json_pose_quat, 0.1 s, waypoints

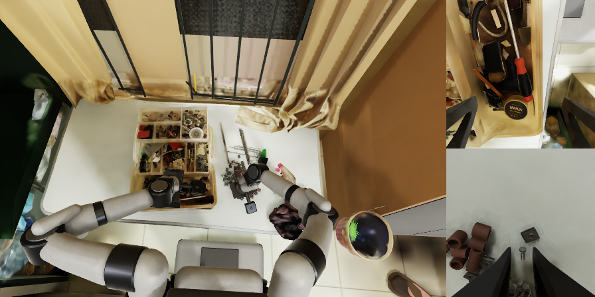R 369 -82 12, -1 -1 -100, -36 93 -1, 22. L 307 180 204, 1 0 -100, -100 0 -1, 89. Camera 63 1 1220, 39 1 -92, 6 -100 1
{"right": {"position": [0.369, -0.082, 0.012], "rotation": [0.004, 0.185, -0.983, 0.005], "gripper": 0.022}, "left": {"position": [0.307, 0.180, 0.204], "rotation": [0.005, -0.706, 0.709, -0.002], "gripper": 0.089}}

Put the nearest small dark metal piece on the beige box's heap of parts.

{"right": {"position": [0.370, -0.081, 0.011], "rotation": [-0.001, 0.187, -0.982, 0.002], "gripper": 0.000}, "left": {"position": [0.306, 0.178, 0.204]}}
